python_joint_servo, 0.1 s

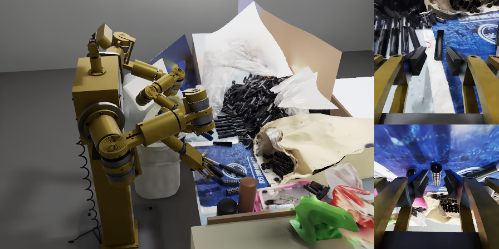R joints 5 96 -22 -105 59 102 -43, 434 -220 31, 72 -12 -69, 16 99 -1, 31. L joints 19 87 13 -117 -19 111 -111, 447 80 50, 77 -19 -61, -24 -97 1, 36. Camera 111 -1490 1211, 11 82 -56, 99 -14 0
right.servo_j([0.092, 1.682, -0.389, -1.824, 1.023, 1.788, -0.744])
right.gripper.move(0.031)
left.servo_j([0.340, 1.517, 0.235, -2.049, -0.335, 1.935, -1.932])
left.gripper.move(0.036)

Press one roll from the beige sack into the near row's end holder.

right.servo_j([0.210, 1.416, -0.259, -1.721, 1.232, 1.590, -1.112])
right.gripper.move(0.032)
left.servo_j([0.342, 1.518, 0.234, -2.049, -0.333, 1.937, -1.931])
left.gripper.move(0.038)
